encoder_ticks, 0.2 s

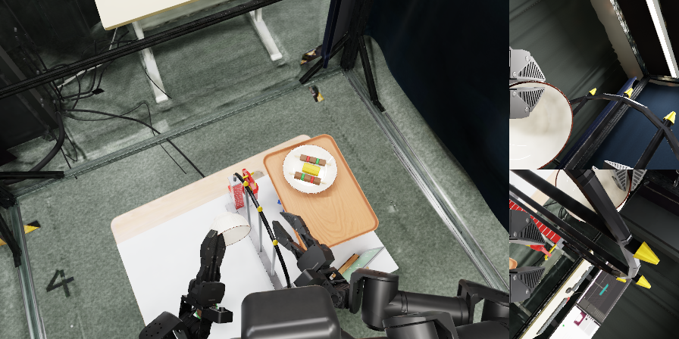R joints -6 -64 58 -148 -9 29 -35, 377 -51 284, 86 49 -16, 48 -66 58, 29. L joints 25 55 -34 -130 -30 5 52, 348 129 308, 89 -26 37, 9 -71 -70, 8. Camera 17 39 1359, 44 -3 -90, -11 -99 -2
1975,1325,2707,364,1947,2373,1649,29,2332,2678,1666,565,1703,2107,2639,8

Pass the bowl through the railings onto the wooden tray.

1990,1339,2713,368,1959,2355,1619,28,2331,2677,1667,564,1701,2108,2642,0
